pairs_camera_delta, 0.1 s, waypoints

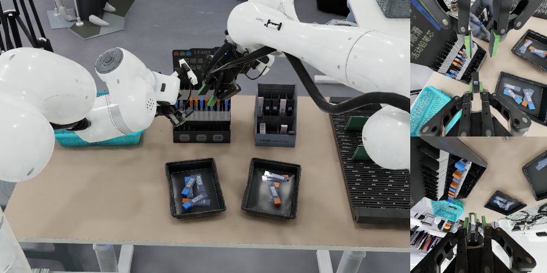R 7 -107 1253, -48 69 54, 52 72 -46, 33. L -71 -53 1278, 39 32 86, 53 69 -49, 15. Camera 968, 0 -74 -68

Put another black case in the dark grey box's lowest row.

R: position x=-12 y=+4 z=+4 rotation rx=-3.1 ry=-0.1 rz=+3.9 grip=+1 | L: position x=+4 y=+3 z=-3 rotation rx=+2.4 ry=+3.9 rz=+2.6 grip=-15
